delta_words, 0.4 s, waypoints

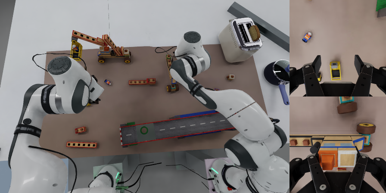R 200 820 357, 0 100 -2, 13 -2 -99, 64. L -248 707 180, 0 100 0, 12 0 -99, 68. Camera 934, 1 97 23, 100 -1 0

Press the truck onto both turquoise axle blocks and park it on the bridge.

R left 1 near 12 tipaway 1 close 40 L right 0 tipaway 0 open 1
